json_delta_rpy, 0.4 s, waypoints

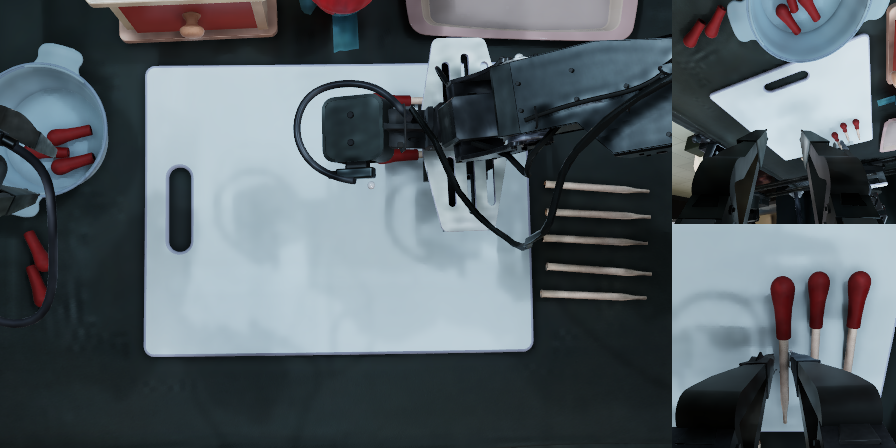R -21 -113 38, 1 9 -100, 100 0 1, 5. L -48 206 160, -14 -51 -85, 91 -40 9, 28. Camera -129 -5 714, 7 -2 -100, -2 -100 2

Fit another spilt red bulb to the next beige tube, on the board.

{"right": {"position": {"x": -3.7, "y": 4.3, "z": -12.7}, "rotation": {"roll": -1.5, "pitch": 0.5, "yaw": -0.2}, "grip": 0.00}, "left": {"position": {"x": -14.1, "y": 48.5, "z": -52.8}, "rotation": {"roll": 16.7, "pitch": -15.6, "yaw": -40.8}}}
